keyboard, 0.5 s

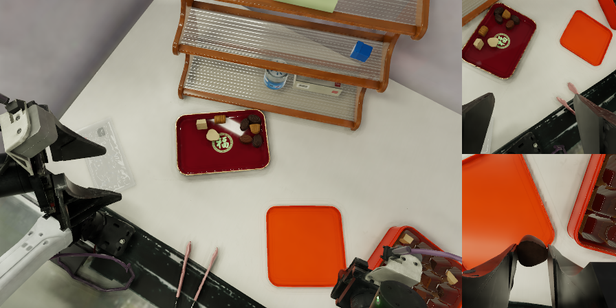R 243 640 -77, 26 77 58, 92 -1 -40, 31. L -193 442 96, 84 44 33, 46 -24 -86, 86. Camera 761, 0 96 27, 100 0 0

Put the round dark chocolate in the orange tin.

R> d41 s20 i2 e5 l1 x5
